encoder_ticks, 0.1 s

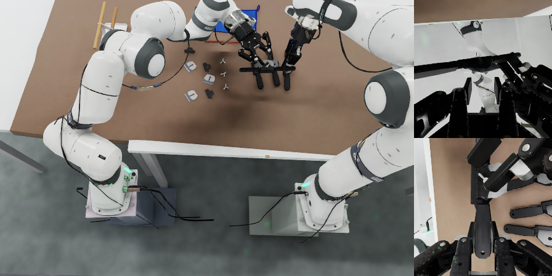R joints 28 -3 -14 -123 19 99 -76, 399 -232 156, -41 23 -88, 90 -4 -43, 24. L joints -29 54 -16 -65 -65 80 -48, 414 -156 168, -79 -61 -6, 58 -78 22, 36. Camera -299 25 1114, 37 2 -93, 7 -100 1
2365,2013,1886,653,2262,3179,1183,24,1716,2665,1871,1303,1305,2960,1503,36

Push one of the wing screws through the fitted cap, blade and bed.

2365,2014,1885,653,2262,3179,1183,0,1729,2591,1907,1302,1362,2930,1499,57
